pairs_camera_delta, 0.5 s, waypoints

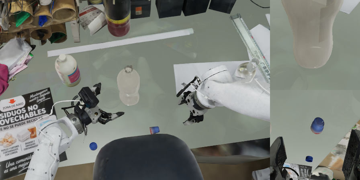R 174 79 1165, -26 36 90, 40 89 -24, 66. L -78 29 1203, 78 -53 33, 62 72 -30, 120. Camera 1230, 0 -39 -92

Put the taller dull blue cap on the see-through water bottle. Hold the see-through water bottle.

R: position x=-43 y=+44 z=+61 rotation rx=-7.1 ry=+4.3 rz=+7.6 grip=-1 | L: position x=+1 y=+1 z=+1 rotation rx=+0.0 ry=-0.4 rz=+0.4
